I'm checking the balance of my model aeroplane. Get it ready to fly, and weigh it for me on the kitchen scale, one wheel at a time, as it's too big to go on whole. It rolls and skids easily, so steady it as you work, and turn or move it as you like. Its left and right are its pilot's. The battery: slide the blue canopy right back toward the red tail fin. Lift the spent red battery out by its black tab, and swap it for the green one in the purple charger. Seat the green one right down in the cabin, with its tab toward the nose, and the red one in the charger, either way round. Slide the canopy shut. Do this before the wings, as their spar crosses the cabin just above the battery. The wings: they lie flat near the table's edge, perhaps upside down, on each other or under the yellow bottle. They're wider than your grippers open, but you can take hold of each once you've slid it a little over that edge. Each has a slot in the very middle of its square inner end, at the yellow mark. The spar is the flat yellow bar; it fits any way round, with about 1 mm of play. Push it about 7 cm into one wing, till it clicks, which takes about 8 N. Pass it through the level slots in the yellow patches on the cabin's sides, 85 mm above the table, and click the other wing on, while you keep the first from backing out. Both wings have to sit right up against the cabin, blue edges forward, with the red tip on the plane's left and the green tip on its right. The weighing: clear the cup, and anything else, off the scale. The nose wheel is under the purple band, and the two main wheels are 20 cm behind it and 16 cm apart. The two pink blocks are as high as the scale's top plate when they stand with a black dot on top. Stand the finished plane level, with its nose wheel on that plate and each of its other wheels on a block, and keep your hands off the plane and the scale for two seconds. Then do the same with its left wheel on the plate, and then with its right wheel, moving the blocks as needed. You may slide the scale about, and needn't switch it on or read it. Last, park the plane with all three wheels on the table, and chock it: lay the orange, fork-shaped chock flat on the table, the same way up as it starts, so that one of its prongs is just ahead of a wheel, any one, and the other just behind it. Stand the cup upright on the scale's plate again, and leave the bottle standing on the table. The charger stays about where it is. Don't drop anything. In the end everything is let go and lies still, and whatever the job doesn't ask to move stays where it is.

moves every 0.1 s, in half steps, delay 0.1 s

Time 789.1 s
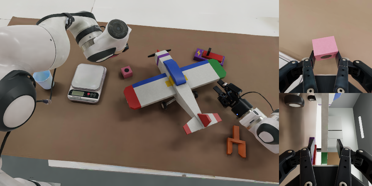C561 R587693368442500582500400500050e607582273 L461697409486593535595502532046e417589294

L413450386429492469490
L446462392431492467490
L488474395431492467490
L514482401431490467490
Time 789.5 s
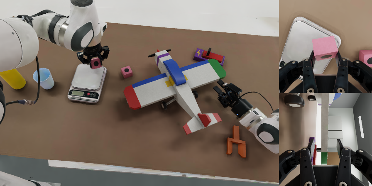C561 R587693368442500582500400500050e607582273 L449694386501600492594502535046e410583288

L549492402431490467490
L573502404431490467490
L587522409435490469490
L592536415440490471490
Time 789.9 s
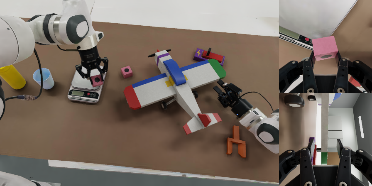C561 R587693368442500582500400500050e607582273 L457695363517588455592502538046e409585291

L573546430454492477490
L556548446467492483490
L532540469481492487490
L515530481489492491490
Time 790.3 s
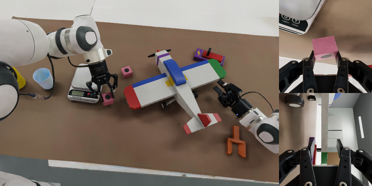C561 R587693368442500582500400500050e607582273 L468704347525572436592502539046e411589298

L502512502498494494490
L497500518502494496490
L498494530506494498490
L499492534506492498490
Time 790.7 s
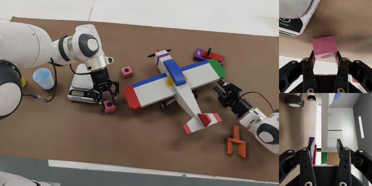C561 R587693368442500582500400500050e607582273 L468706343526569433592503539046e411590300

L499492534506494498490
L499492534506494498490
L500492532506494498490
L502492528506496498490
